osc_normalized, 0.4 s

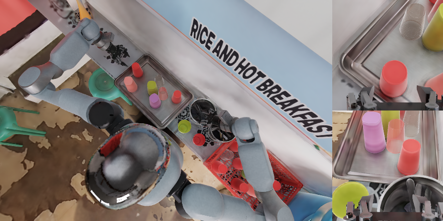R 328 -35 203, -8 62 -78, 99 10 -3, 61. L 294 527 160, 27 -38 -88, -81 -58 0, 68. Camera 67 -34 1142, 16 16 -98, 69 -73 -1

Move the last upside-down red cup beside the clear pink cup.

[0.159, 0.603, -0.168, -0.032, -0.017, 0.002, -0.21, -0.002, -0.006, 0.000, -0.002, 0.001, -0.001, -0.34]
